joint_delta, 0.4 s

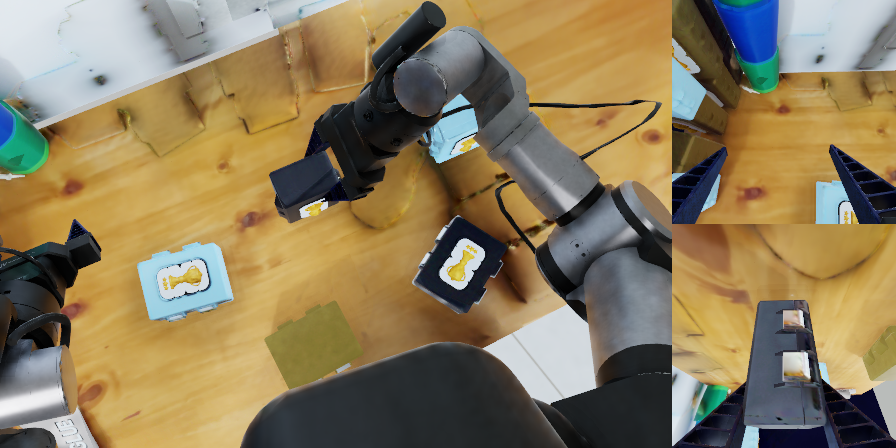R joints -44 -31 24 -76 -74 83 20, 397 -63 103, -5 53 -85, -99 -11 -1, 57. L joints -5 24 9 -136 18 89 74, 409 308 199, 71 6 -70, 8 -100 0, 103. Camera 167 -16 1016, 17 -6 -98, -31 -95 0

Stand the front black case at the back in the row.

R504510506529509482487479
